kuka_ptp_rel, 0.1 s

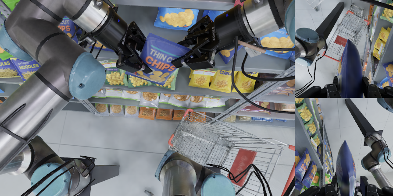R joints 66 -106 84 -40 -52 -115, 338 -100 386, -8 71 -70, -98 8 19, 47. L joints 53 -104 100 -105 -129 47, 339 -27 336, -18 -65 -74, 98 -8 -17, 45. Camera 75 -41 840, 31 2 -95, 6 -100 0

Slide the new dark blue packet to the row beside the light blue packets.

R: PTP_REL {A1 -1.71, A2 0.08, A3 1.42, A4 3.35, A5 1.76, A6 -4.44}
R: GRIP(47.4)
L: GRIP(5.9)
